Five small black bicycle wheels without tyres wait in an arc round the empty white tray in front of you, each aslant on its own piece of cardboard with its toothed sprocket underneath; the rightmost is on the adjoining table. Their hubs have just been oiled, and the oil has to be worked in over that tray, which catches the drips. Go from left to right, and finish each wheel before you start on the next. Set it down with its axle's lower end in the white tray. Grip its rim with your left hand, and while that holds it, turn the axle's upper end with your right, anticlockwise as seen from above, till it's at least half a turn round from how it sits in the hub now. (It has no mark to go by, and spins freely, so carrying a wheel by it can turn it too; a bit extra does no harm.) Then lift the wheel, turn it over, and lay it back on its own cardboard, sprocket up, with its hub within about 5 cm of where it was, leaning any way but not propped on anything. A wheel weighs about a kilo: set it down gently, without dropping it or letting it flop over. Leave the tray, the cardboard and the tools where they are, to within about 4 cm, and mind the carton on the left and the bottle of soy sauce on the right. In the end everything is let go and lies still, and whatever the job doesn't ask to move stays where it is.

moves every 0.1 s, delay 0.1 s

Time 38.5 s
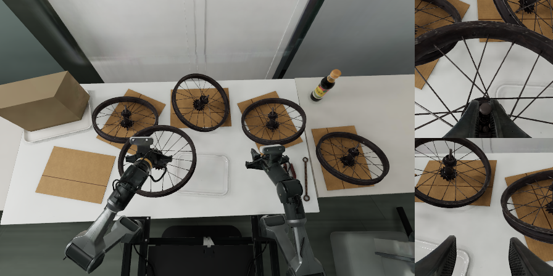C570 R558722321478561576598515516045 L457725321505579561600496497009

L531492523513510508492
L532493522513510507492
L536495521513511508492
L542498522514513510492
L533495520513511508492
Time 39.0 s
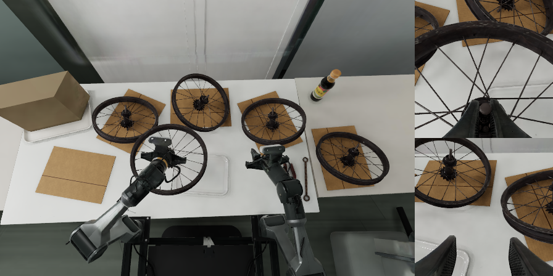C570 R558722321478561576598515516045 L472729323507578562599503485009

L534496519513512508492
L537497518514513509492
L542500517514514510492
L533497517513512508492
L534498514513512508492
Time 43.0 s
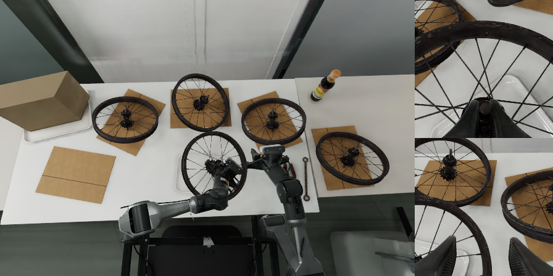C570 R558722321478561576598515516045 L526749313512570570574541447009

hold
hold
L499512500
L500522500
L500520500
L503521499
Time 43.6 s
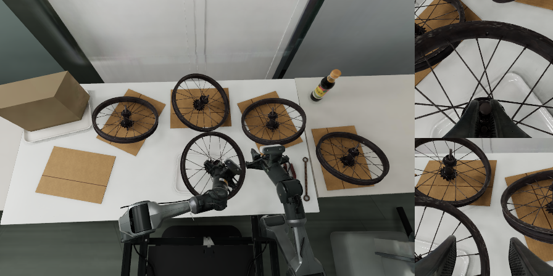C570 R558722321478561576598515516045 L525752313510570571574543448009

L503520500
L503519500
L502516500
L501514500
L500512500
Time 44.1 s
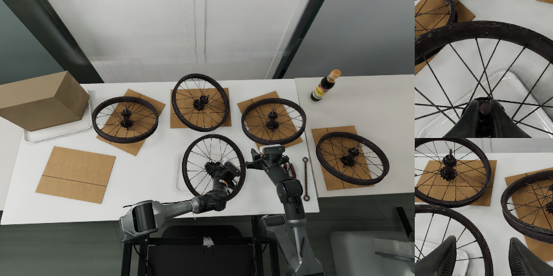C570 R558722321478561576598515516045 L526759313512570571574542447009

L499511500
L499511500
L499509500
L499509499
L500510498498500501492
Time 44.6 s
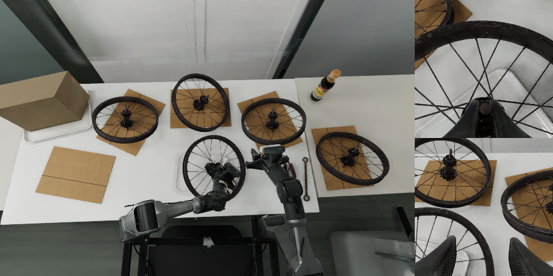C570 R558722321478561576598515516045 L526763313512569571574541447009

L499508498
L499506498
L498504499
L497504499
L497504499
L497504499
L497504499
L498503499
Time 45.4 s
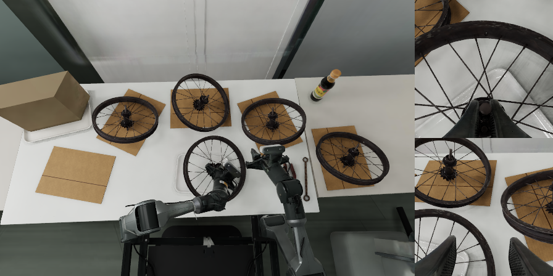C570 R558722321478561576598515516045 L526764313513570570574541446009

L498502499
L499502499
L499502499
L498501500
L498501500
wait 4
R500502500499502502500 L499501500500499500536
R500504499497504504500 L499501500500499500536
R499507499493507507500 L497496492499499500525
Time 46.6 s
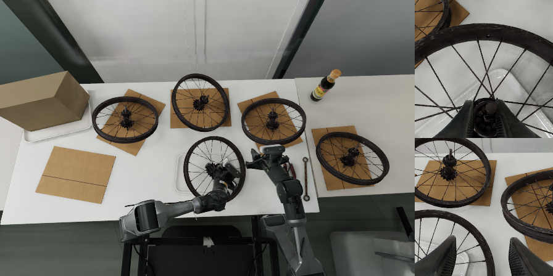C570 R558722321478561576598515516045 L526763313513570571573542446019

R498511499490510510500 L495498483497499501506
R498513498488512511500 L488492479496499498500
R498514498488513512500 L482485477495499494500
R499510498491510509500 L483492482495499495500
R498510498490510509500 L477499493494498490518
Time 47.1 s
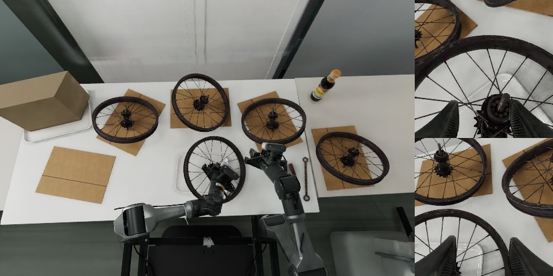C570 R557726320479568570595531498045 L523750309517566573575539447044

R496511497489511510500 L471503503493498486518
R497509498491509508500 L478508503493498487508
R497511497490510508500 L479508506494499484500
R495511497489511509500 L476508507493499481500
R493513496487514511500 L472508507493499478500
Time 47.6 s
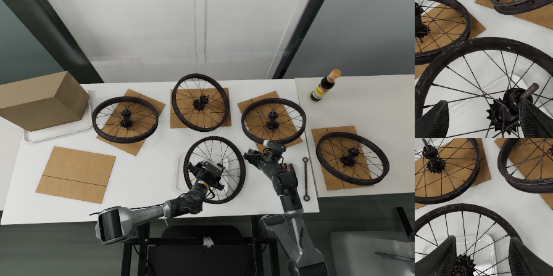C570 R556730320479575563589542480045 L511745311527564571582523448061

R493514496486515512500 L472507507492498477500
R492514496486516512500 L474509505492499477500
R492514495486516512500 L475510503491499476500
R490513494486516512500 L476512500490499476500
R489513494486516512500 L477512499490499476500
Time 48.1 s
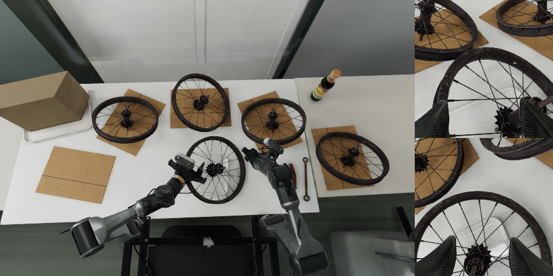C570 R553737319479583552574548452045 L497742316544556570587493451061

R487513494486516512500 L478515496489499476500
R486512493485517513500 L479517494487500476500
R485512493485517513500 L482520490485500476500
R485511493485517513500 L484522487484501476500
R484512492485517512500 L487524484482501476500
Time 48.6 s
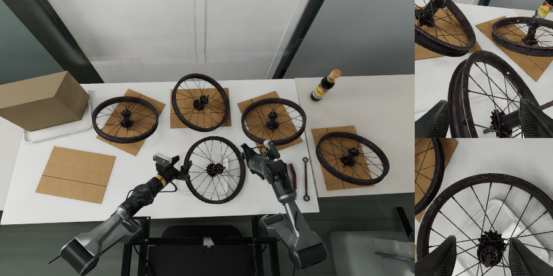C570 R549741317476588542554547430045 L485744316557546568582464456061

R484511492484517512500 L488525482481502477500
R483511492484517511500 L490524480480502477500
R483510492484517511500 L491523478479502477500
R483510491485517511500 L491522477478501477500
R483510491484517511500 L491522477478501478500
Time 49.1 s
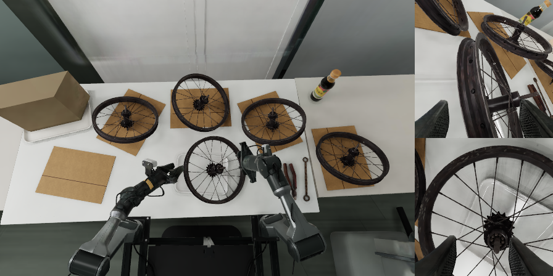C570 R543746315471591529525536410045 L477751311570539560566432467061

R482510491484517511500 L493520477478501479500
R482510490484517510500 L494517478479501480500
R487506492489512507500 L498512483484500485500
R488506492489511506500 L500508487487500488500
R488506492489510506500 L501506490489500490500
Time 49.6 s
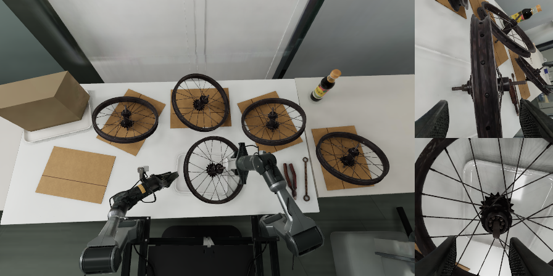C570 R537750313465591520500521402045 L473757304577535553551416481061

R488506492489510506500 L500506491489500490500
R489505492489510506500 L502505492491500491500
R490505492490509505500 L503505493492500492500
R490505492490508505500 L503504495493499493500
R492504493492506503500 L503504496493499494500
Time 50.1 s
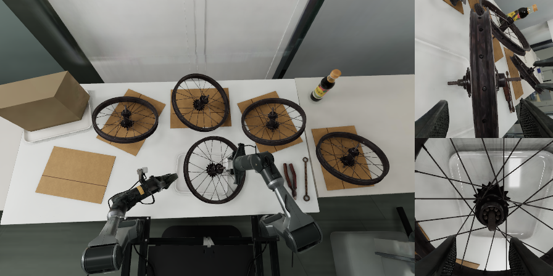C570 R533751312460591514485509402045 L473757303579533552547414483061

R493504493493505503500 L502504496493499494500
R493504493494505502500 L502504496493499494500
R495503494495503502500 L502502497495499495500
R497503494496502501500 L501500499497499496500
R498503494497501500500
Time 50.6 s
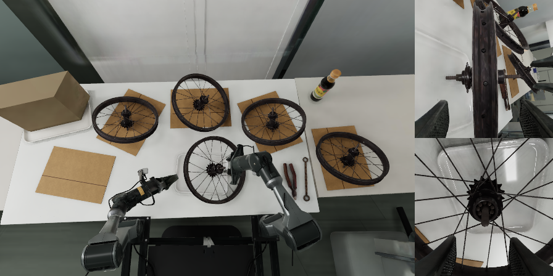C570 R531752310458590512479503402045 L473758301580532550544411487061

R499503495
R499503495
R499503495
R500503495
R500503496
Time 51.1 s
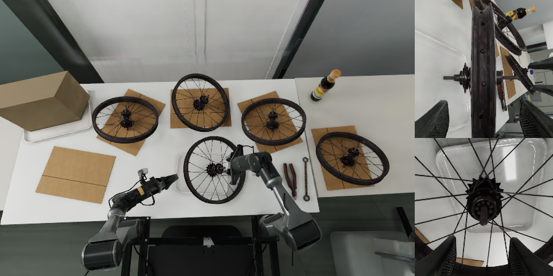C570 R530752310458590511477502403045 L473758302580531551543410488061

R501502497
R501502498
hold
hold
hold
hold
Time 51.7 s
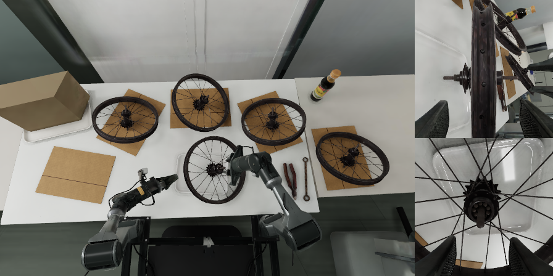C570 R530753309458590510477501403045 L473758302580531551543410488061

hold
R498510502499501501500 L505502500
R496520503499503502500 L510503499500500501500
R491529505499503502500 L517507505
R488530510500503502500 L520511511500499503500
R489523510501502502500 L516510512501499503500
R491516509502502502500 L514508514501499503500
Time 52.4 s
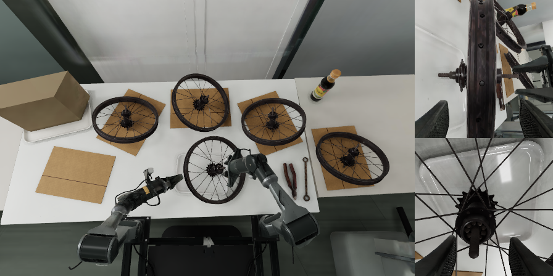C570 R528762309458591507475496403045 L479760302581532549542410490061

R492511508503501502500 L515505513502499502500
R493508507503501501500 L515504512502500502500
R494507507 L512504511503500502500
R496505506 L509502508503500502500
R497503505 L508502507502500502500
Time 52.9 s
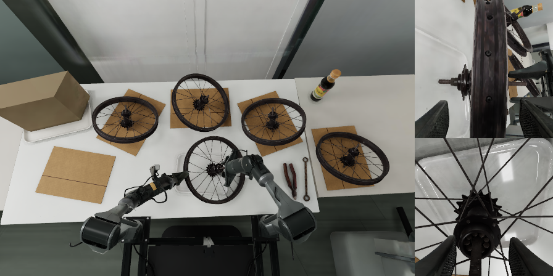C570 R526767310458590508474497403045 L484763306580533550543410491061

R498501505 L508501506
R498500505 L509502507
R498500504 L509502506
R498500504 L508502506
R498500503501500501460 L506501504502501502460
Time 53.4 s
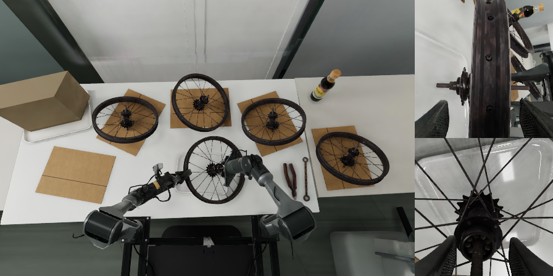C570 R526768310458590509474497404045 L487765308580533550543410492061

R499500502501500501460 L504500503502501501460
R500500501500500500471 L503499502502501501460
R500499500500500500491 L501502501501501502470
R500499500500500500492 L501502501501500502470
R500499500500500500492 L501502501501500502470
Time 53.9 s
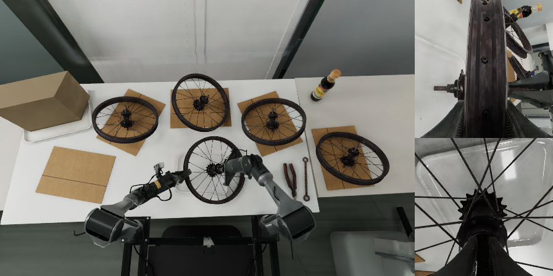C570 R526768311457590510473498404009 L488764309580532550543410490031

L501502501
R500500500505490498492 L501502501
R500499500510480497492
R500499500519461494492
R500500500525448492492 L501502500
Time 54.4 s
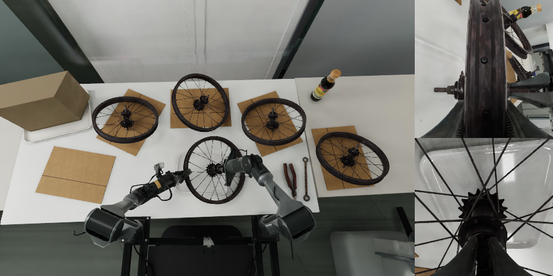C570 R526768311457590510486504401009 L488764309580532551543410489031

R499499499529440490492 L501502500
R499500499531437490492 L500502500
R499500499531437490492
R499500499531436490492 L500502500
R499500499531436490492 L500502500
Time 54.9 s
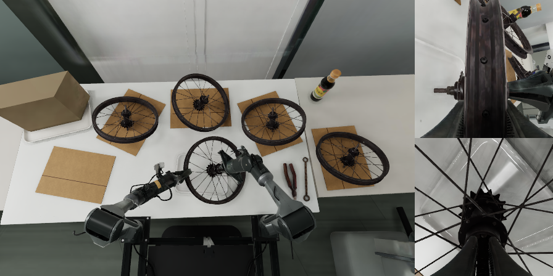C570 R525767312458590511562538431009 L488764309580532551543411489031

R500500499531436490492 L500502500
R500500498531436489492 L500502500
R500500498531437489492 L500502500
R500501498531437489492 L500502500
R501501498531436489492 L500502499
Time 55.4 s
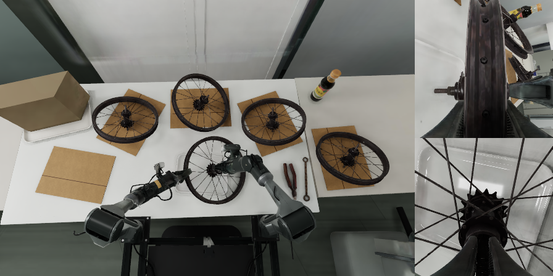C570 R524767313457590512589539523009 L489764309580532551544411488031

R501501498531436489492
R501501498531436489492 L500502499
R501501498531437489492 L499502499
R501501499531437489492
R501501499531436489492 L499502499
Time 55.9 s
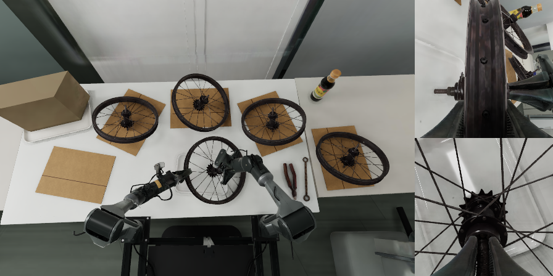C570 R523766312456589512535504594009 L489764309580533551543411489031

R502501500532436489492
R502501500527446491492
R501501500522457493492
R501501501513475496492
R501501501506488498492
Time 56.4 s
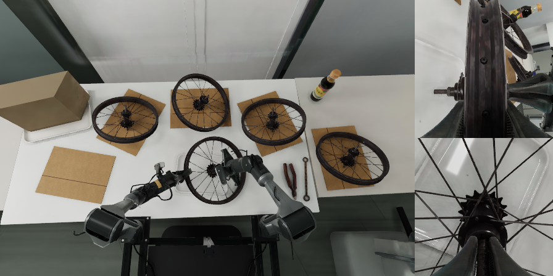C570 R524767310456589511461470587009 L489764309580532551543411489031

R501501501503496499492
hold
hold
hold
hold
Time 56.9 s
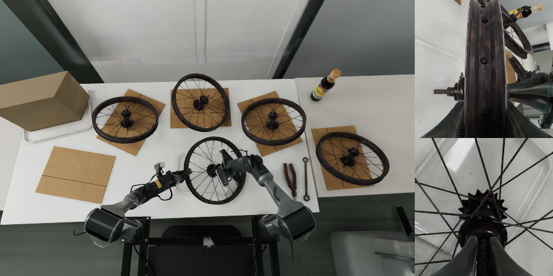C570 R524767310456589511454467583009 L489764309580532551543411489031

hold
L499501500500500500532
L500501500500500500532
L500500499500501500526
L503492501502501498506
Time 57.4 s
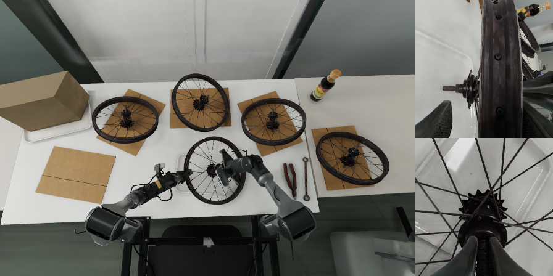C570 R524767310456589511454467583009 L488767309579536550546412492058

L503490501503501497500
L503490502502500496500
L503490502502500497500
L494488498502500497500
L485487493
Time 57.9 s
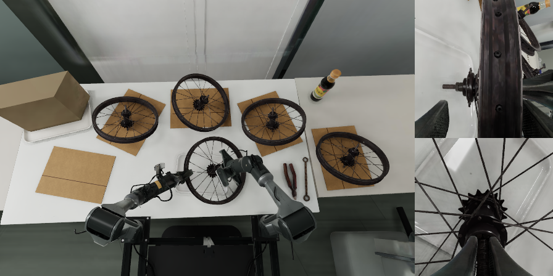C570 R524767310456589511454467582009 L488766308579535550546411491061

L475486492501498499500
L469487491501496501500
L474487507502490502483
L479488522503485503482
L485493524502486502492
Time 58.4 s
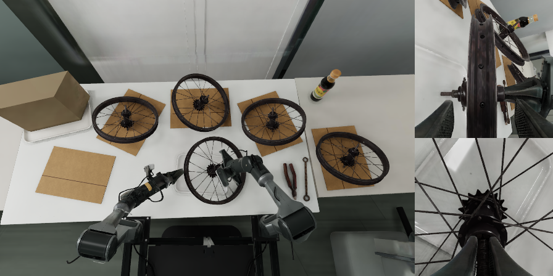C570 R524767310456589511454467582009 L478759308576532557545411489049

R498495504502501501492 L487489531502484502500
R496489507503501503492 L488486536503482502500
R496488508504501503492 L489488531503484502500
R496481509504502503492 L488487533501483502500
R495474510505502504492 L487486535499482502500
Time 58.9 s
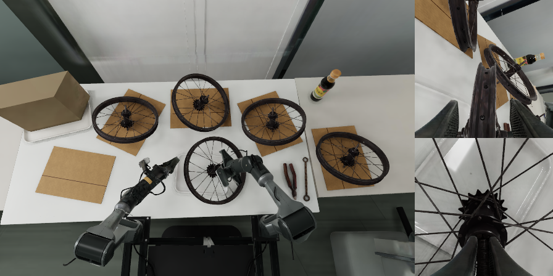C570 R524767310456589511454467582009 L473754320561531573549413496044

R495473510505502504492 L490488529499485502500
R494456509506502504492 L489485531496484502500
R494439509507502504492 L489481536493482502500
R487423510515502504492 L488470541490481502500
R484430511516502506492 L492480527491488501500
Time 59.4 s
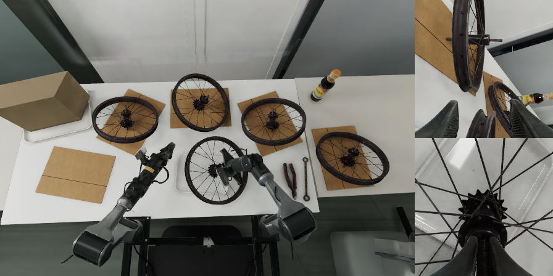C570 R525763310459591511453469583009 L468745335541533585550414509044

R478424512521503508492 L493479526489490501500
R476430512522503510492 L492479524488493501500
R476433514524504511492 L490473525488493500500
R476434518526504512492 L489472523489495499500
R476433522527505515492 L496473520490501497500
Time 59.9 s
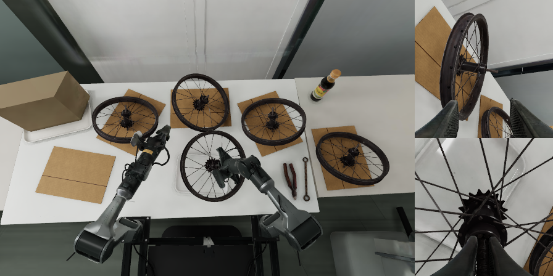C570 R520752310461589524453458578009 L465731347530542586547415526044

R476431525528505516492 L504472517491507494500
R476430525528505517492 L510469516492511492500
R481436521524504516492 L510481509494509494500
R481433524526503518492 L511481511494511492500
R480428529530503519492 L511479516494514489500
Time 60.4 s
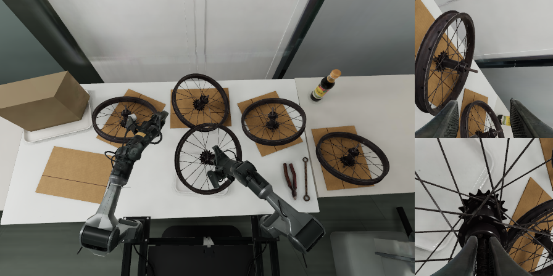C570 R515747315458581541458443570009 L465718354539546580541414530044

R482430526528503518492 L510484513495512491500
R484430521524502518492 L508492505497508495500
R484426525527501519492 L508492506498509493500
R485429522524501518492 L507495505498508494500
R486430518522500517492 L505497504499506496500
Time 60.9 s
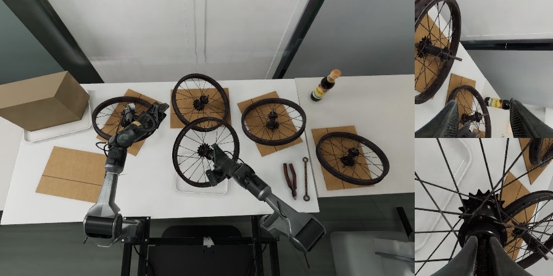C570 R513745320456573552462432563009 L467711359553544573535411528044

R484424525527500519492 L508491507499509492500
R485426522525500519492 L506492506499507493500
R486427519523500518492 L505495503499506495500
R487429515520500517492 L504500499499503498500
R487425525525500518492 L506494505500508494500
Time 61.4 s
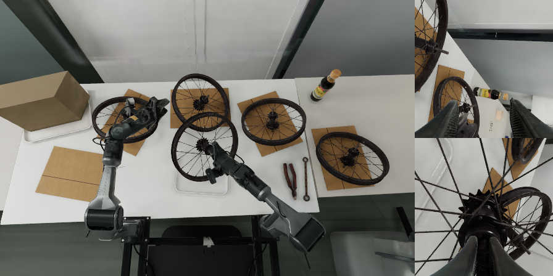C570 R512743323453566559465425557009 L469709362561539569530408526044

R488426524525500518492 L505494505500507494500
R487426521523499518492 L505496503500506495500
R487427515521499517492 L504499500499504498500
R487428511519499516492 L503500499499503499500
R487430510518499516492 L503501498
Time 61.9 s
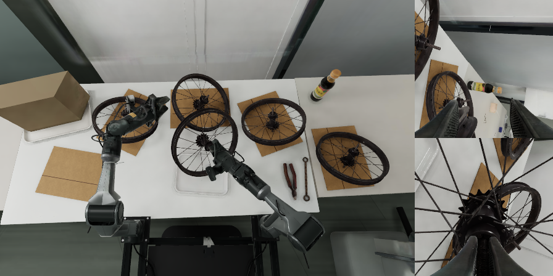C570 R512742327453562563467421552009 L469707364566536566527407524044

R486430509518498516492 L502502498
R486426520525498518492 L504495505500507493500
R488427531530497519492 L505489510502511488500
R491435538531496518492 L505485513503514484500
R494445540530493515492 L505486509504514485500
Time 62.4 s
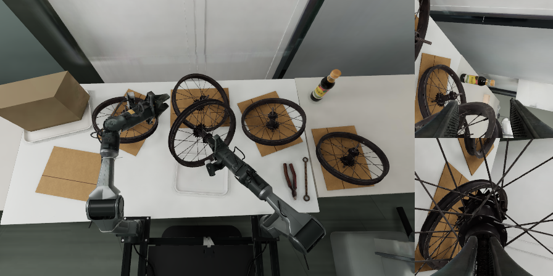C570 R510730334446543572478410537009 L470705366573530562520405522044

R494455539527491513492 L504487506504513486500
R496459537523487511492 L503490502504510490500
R497456535522484510492 L502493500503508493500
R496457524517487509492 L501495499502505496500
R497453519515485508492 L501497498501503498500
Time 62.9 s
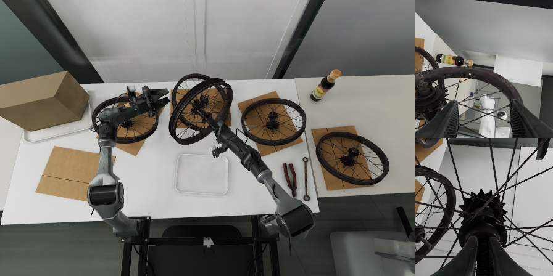C570 R510722351434516573485401508009 L471702369584515552508402516044

R498453518513484508492 L501497498
R500456518511485507492 L501498499
R501461515509486506492 L501498499
R502465513507487505492
R502468512505489505492
